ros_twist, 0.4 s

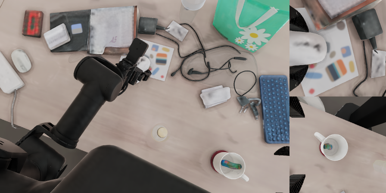R 180 -384 201, -11 33 -94, 96 29 -1, 105. L 402 137 19, 45 -10 -88, -22 -97 0, 68. Camera 151 23 940, 16 6 -99, 34 -94 0

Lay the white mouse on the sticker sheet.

right_twist: {linear: {x: 0.000, y: 0.000, z: 0.000}, angular: {x: 0.00, y: 0.00, z: 0.00}}
right_gripper: {position: 0.105}
left_twist: {linear: {x: 0.003, y: 0.002, z: 0.000}, angular: {x: 0.00, y: 0.00, z: 0.00}}
left_gripper: {position: 0.081}
